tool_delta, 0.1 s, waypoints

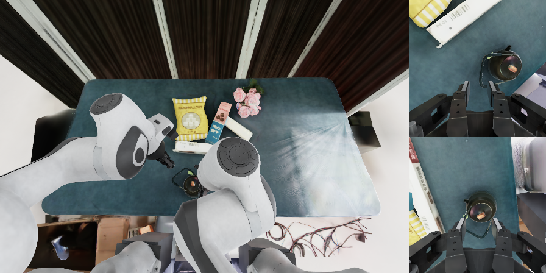R -12 590 100, -18 98 5, -24 0 -97, 39. L -145 612 169, 18 98 -11, 73 -21 -65, 28. Camera 775, -2 92 40, 100 2 0

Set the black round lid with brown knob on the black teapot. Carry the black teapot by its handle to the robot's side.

R500501499500500500499 L501499502500499499500
